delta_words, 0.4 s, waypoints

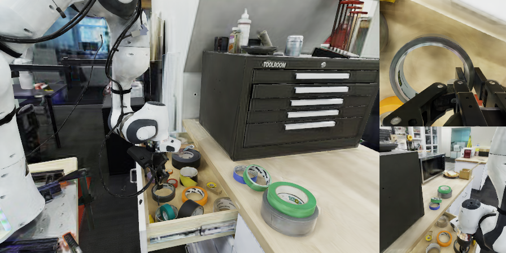R -108 539 725, 1 100 1, -60 0 80, 12. Camera 439, 1 36 93, 100 -4 0

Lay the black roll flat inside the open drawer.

R right 2 down 8 away 5 tipleft 1 close 12
